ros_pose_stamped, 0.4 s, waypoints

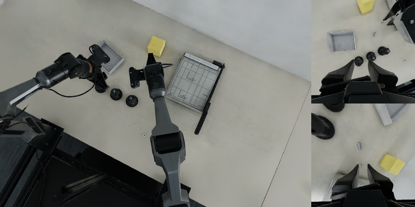R 418 0 73, 23 14 -96, 82 50 27, 21. L 310 169 153, 25 -12 -96, -40 -92 1, 36. Camera 130 -156 1101, 17 8 -98, 43 -90 0
right_pose: {position: {x: 0.4183, y: 0.0002, z: 0.0731}, orientation: {x: 0.484, y: 0.865, z: 0.119, w: 0.065}}
right_gripper: {position: 0.0209}
left_pose: {position: {x: 0.3101, y: 0.1687, z: 0.1531}, orientation: {x: 0.970, y: -0.201, z: 0.135, w: 0.032}}
left_gripper: {position: 0.0360}

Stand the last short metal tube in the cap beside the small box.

right_pose: {position: {x: 0.4040, y: 0.0287, z: 0.0519}, orientation: {x: 0.399, y: 0.911, z: 0.102, w: 0.003}}
right_gripper: {position: 0.0224}
left_pose: {position: {x: 0.3102, y: 0.1688, z: 0.1531}, orientation: {x: 0.970, y: -0.202, z: 0.136, w: 0.032}}
left_gripper: {position: 0.0363}
